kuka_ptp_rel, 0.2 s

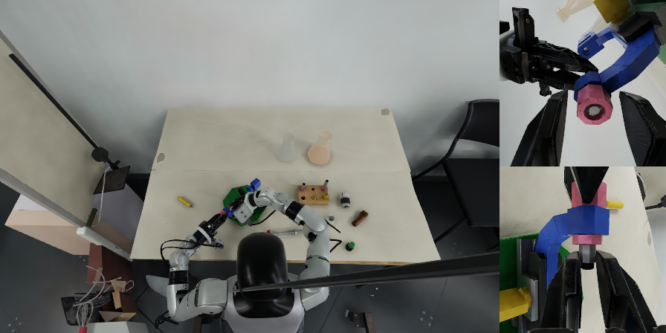R joints -84 -30 68 26 5 -15 45, 323 98 109, 10 77 -63, 49 51 70, 12. L joints 0 39 13 -13 95 -40 34, 290 133 103, 72 -69 -3, 42 48 -77, 39. Camera -96 17 1053, 53 1 -85, -3 -100 -3

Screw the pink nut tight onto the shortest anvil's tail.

R: GRIP(0.0)
L: PTP_REL {A1 -1.54, A2 0.10, A3 1.13, A4 4.36, A5 -15.80, A6 -8.15, A7 -9.14}
L: GRIP(40.7)
